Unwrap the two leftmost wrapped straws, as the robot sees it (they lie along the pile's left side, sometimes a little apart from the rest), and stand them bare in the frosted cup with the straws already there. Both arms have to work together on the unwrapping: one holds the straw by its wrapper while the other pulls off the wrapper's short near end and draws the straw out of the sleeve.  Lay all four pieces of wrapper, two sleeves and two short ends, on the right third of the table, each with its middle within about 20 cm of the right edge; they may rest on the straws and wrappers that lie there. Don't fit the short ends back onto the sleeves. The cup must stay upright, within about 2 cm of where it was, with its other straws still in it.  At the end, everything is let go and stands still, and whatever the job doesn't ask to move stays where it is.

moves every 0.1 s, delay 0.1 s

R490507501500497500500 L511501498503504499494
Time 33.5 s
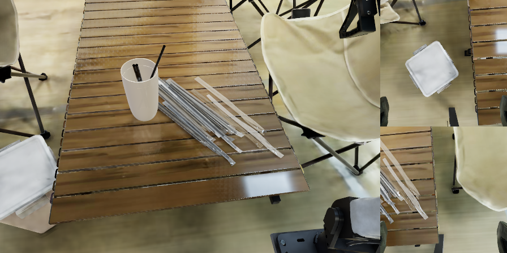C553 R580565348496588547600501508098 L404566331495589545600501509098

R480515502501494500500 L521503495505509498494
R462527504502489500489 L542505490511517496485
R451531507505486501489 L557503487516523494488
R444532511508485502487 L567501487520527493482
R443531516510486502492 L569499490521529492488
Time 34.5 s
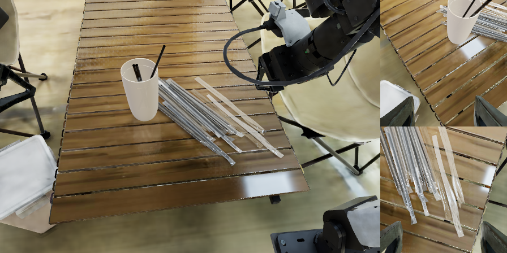C553 R542596347477589539588502548066 L446575319538569561586498449048

R436534521509485505492 L552493498518519490492
R436532521510485506488 L536490503515512492493
R435531521510484506491 L525490504512507493500
R438532517509485506491 L513488505509503495500
R440533514509486506495 L507489504507501496500
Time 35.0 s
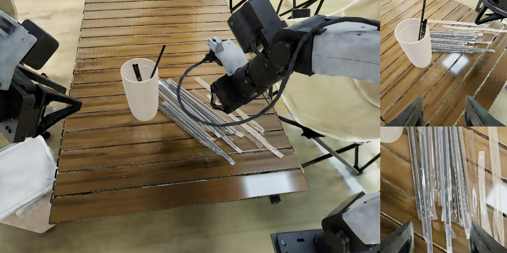C553 R519615351468588536576501565049 L461576317555558560574500433037

R451532508508491505500 L503491504505500497500
R459531504507495505500 L502493502503499497500
R470522503506498505500 L501495501502500498500
R477515505506501505500 L501496501
R485505507505502505500 L501496501
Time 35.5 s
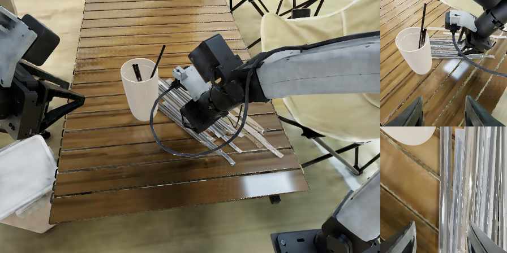C553 R506629349463586535569500573046 L461575318556556562574500433037

R490500507504502504500 L502496500
R493498506503502503500 L502496500
R495499504503501502500 L501496500
R496500503 L501496501
R496500502 L501496500
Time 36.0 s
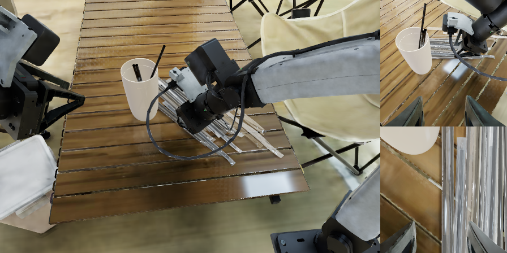C553 R505629351461584537570500572046 L461575318556556562574500433037

R496500502 L502496500
R496500502 L502496500
R496500502 L501496500
R496500502 L501496501
R496500501 L501496501
R496500501 L502496500
R497500501 L502496500
R497501501 L501496500
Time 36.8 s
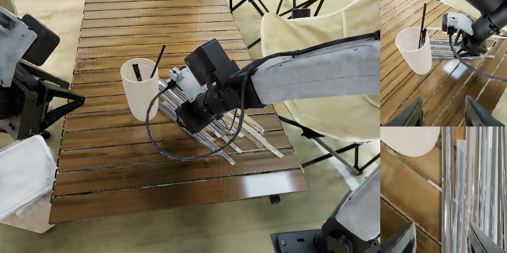C553 R504629351461584538570500572046 L461575318556556562574500433037

R498501501 L501496501
R498501501 L501496501
R498501501 L502496500
R498501501 L502496500
R498501501 L502496500
R498501501 L501496501
R498501501 L501496501
R498501500 L501496501
L501497500
L501497500
L501497500
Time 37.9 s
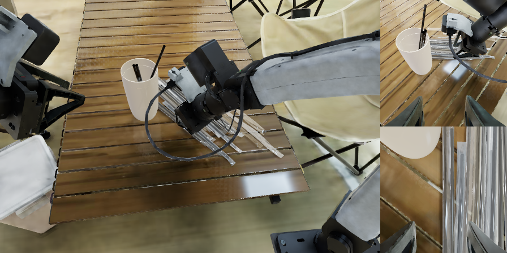C553 R504629351461583539570500572046 L461575318556556562574501433037

L501497500
R499503501500500500466 L502497500
R498506502499500500466 L502497500
R498508503499500500482 L501497499
R497508503 L501498499
R496506504 L501498499
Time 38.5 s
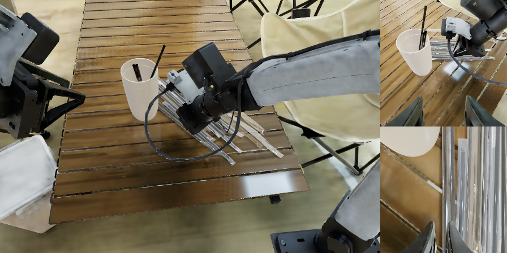C553 R503632351462584538570500571013 L462574319556555562574501433037

R496505504 L501498499
R497505504
R497506503
R497506503
R497507503
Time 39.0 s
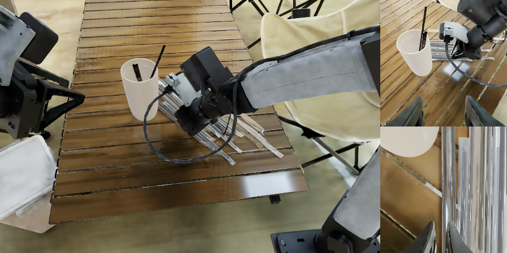C553 R502635352461584538570500571013 L462574318556554562574501433037

R497507503
R497507503
R498507502
R499507501
R500507500
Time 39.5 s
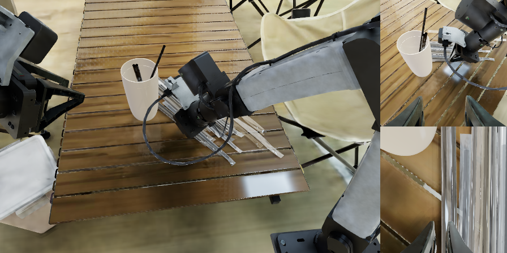C553 R502638353461584538570500571013 L462574318556554563574501433037

R500507500
R500507500
R499507501
R500508500
R500508500
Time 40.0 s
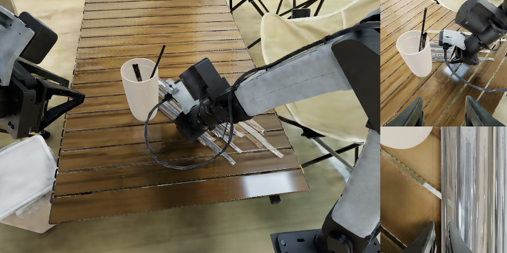C553 R502640353461584539570500571013 L462574318556554562574500433037

R502510498
R503511497
R503513496
R500500500500500500500
R500500500
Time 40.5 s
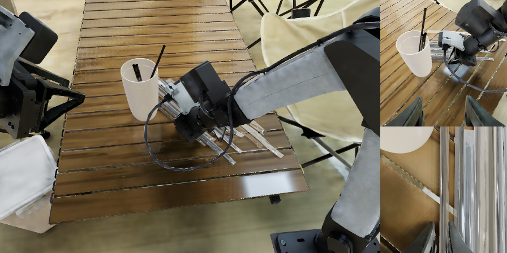C553 R501641354459582541570500571013 L462574318556554562574500433037

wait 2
R501502499
R501504499
R501504499500500500495
R501504499500500499495
R501504499499500499495
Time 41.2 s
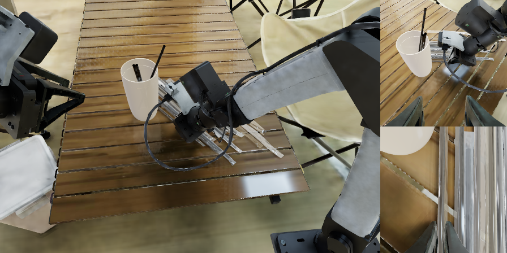C553 R501641354459581541570500571008 L462574318556554562574500433037

R502504499499500499495
R502504499499500499495
R502504499499500499495
R505493502499500499508
R508481504
R513458510
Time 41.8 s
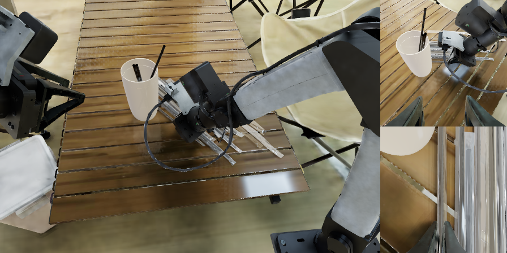C553 R501641354459582541570500571007 L462574318556554562574500433037

R517435514
R524430514499504501500
R529437507498507502500
R530465494493515500500
R528485489489522500500
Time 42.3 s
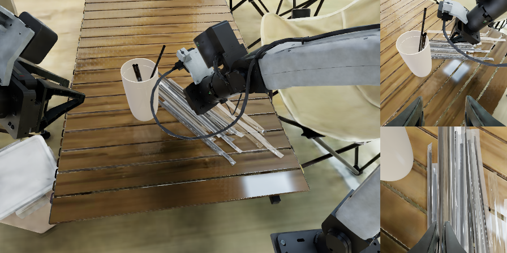C553 R508622360462581545575499566007 L462574318556554562574500433037

R526492490488529501500
R528489493490533501500
R529484495492535502500
R530481496493536503500
R532482495493537503500
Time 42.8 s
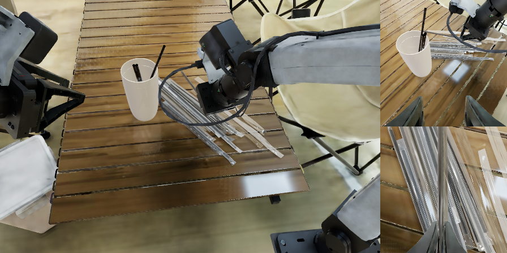C553 R518623356479589541593506536007 L462574318556554562574500433037

R534484495493538502500
R536485494493538502500 L511506502502501498500
R537485494493538501500 L522511504503502497500
R538485494493539501500 L541520507505503494500
R538485493493538501500 L552521514508502491500
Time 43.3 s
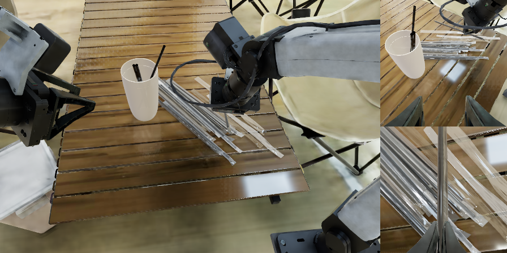C553 R528622353496593537599508493007 L467578317560553559570499429037

R538486492492538501500 L561521520511501488500
R539488491491538500500 L563518524513499487500
R536489491491538500500 L564510526515499484500
R532492490490537499500 L566503526517499481500
R528496489489537498500 L567499527518500478500
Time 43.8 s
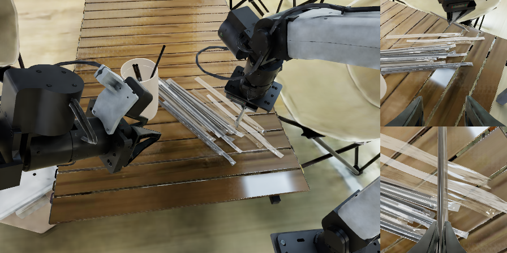C553 R541619352509596525583507445007 L494598320570547555562499421037

R525497488488537498500 L568499525518502477500
R529500487490529498500 L568498526517502478500
R533504485493521499500 L567496527516502479500
R526509486495512499500 L567492533514500482500
R516513486496506499500 L567488540512498484500
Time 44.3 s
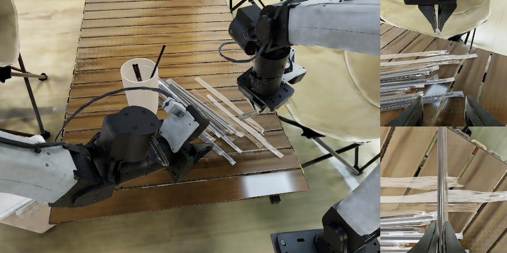C553 R550622350517598511560498420007 L520614326578533553556500417037

R506504492498503501500 L558487540510497487500
R502498496 L547495536507497491500
R502495497 L531501526505497495500
R502495496 L521504521503497497500
R503495496 L511502514502497499500
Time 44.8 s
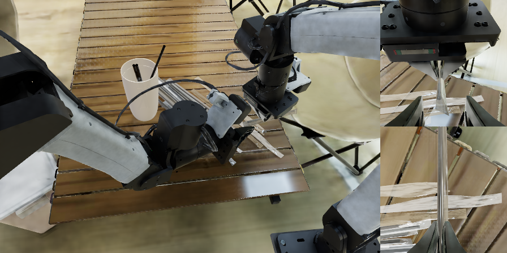C553 R551624349517598510559498419007 L538614338581521555557499418037

R503495495 L506499511502497499500
R503495495 L503498508502498499500
R503495495 L502500508
R503495495 L502500507
R503495495 L502500506
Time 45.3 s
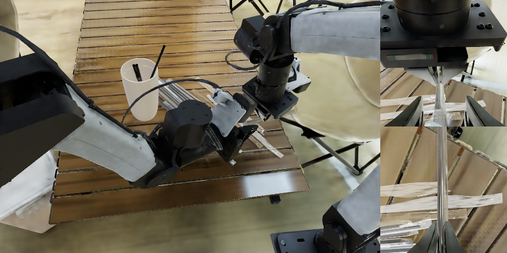C553 R551625349517598510559498419007 L539614338581520555557499418037

R502495496 L502501506
R502495496 L502501506
R502496497 L502501506
R502497498 L502501506
R502498499 L502501506
